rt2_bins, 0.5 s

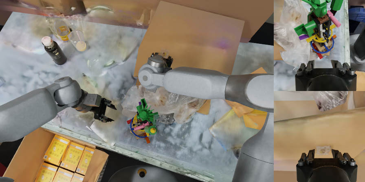R 642 -106 279, 66 -25 -71, 35 94 0, 50. L 387 130 210, -6 -48 -88, -97 22 -5, 50. Camera 151 36 1158, 34 -1 -94, -4 -100 0

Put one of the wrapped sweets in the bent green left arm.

0 131 128 132 128 126 129 127 128 128 128 128 128 128 129
